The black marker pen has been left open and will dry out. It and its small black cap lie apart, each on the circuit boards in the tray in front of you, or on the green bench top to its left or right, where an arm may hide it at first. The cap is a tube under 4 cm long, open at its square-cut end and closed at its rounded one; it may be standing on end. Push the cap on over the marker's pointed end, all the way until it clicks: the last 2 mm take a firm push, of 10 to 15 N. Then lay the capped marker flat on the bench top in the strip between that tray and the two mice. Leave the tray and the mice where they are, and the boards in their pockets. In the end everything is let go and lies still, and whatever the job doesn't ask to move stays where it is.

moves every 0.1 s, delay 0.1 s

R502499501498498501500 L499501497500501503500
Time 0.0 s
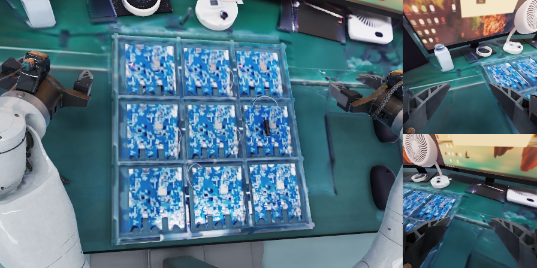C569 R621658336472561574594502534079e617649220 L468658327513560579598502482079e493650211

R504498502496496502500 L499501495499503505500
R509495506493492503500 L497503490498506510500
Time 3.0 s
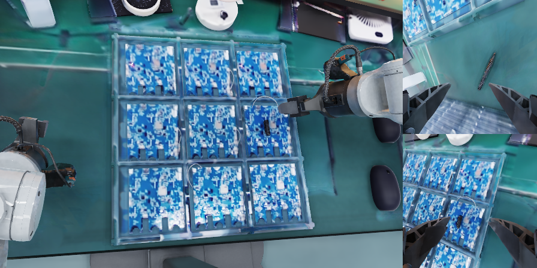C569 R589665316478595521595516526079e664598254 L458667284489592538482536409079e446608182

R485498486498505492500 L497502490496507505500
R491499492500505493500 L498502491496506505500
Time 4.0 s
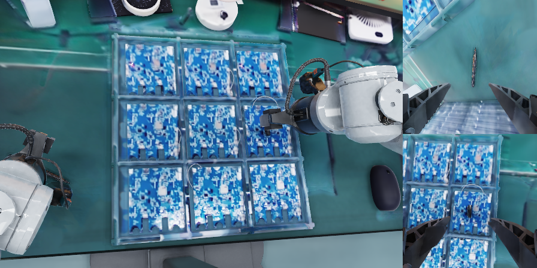C569 R582664308496598520599502513079e656597265 L457668279486593533464526410079e442600182

Re498488507 L499501497
hold
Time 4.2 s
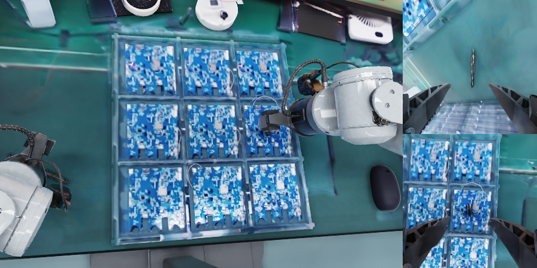C569 R582664308498598521599499512079e656595266 L457668279486594532462525411079e442598183

R498499500
R498500499
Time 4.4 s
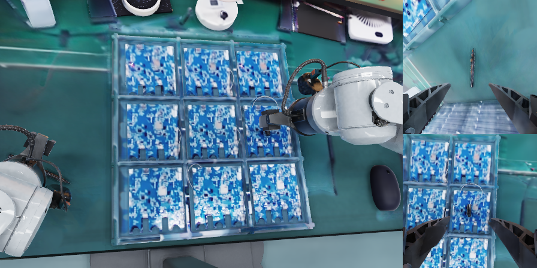C569 R582664308498598521599500512079e656595267 L457668278486594532462524411079e442598183

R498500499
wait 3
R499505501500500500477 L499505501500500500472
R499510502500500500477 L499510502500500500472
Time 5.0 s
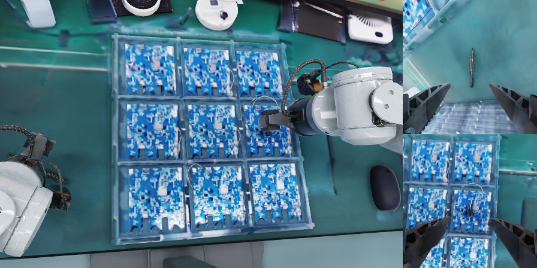C569 R581664308498598521599500512075e655595267 L457668278486594532462524411073e442598183

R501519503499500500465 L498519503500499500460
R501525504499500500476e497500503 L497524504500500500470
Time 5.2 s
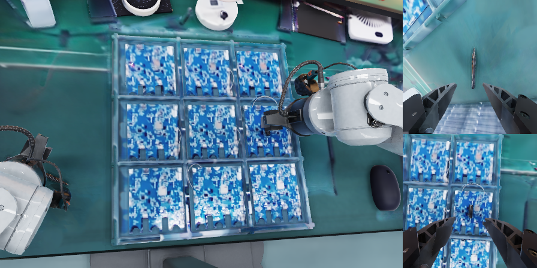C569 R581667309497598521599500512053e655595267 L456671279485594532462524411048e441598184

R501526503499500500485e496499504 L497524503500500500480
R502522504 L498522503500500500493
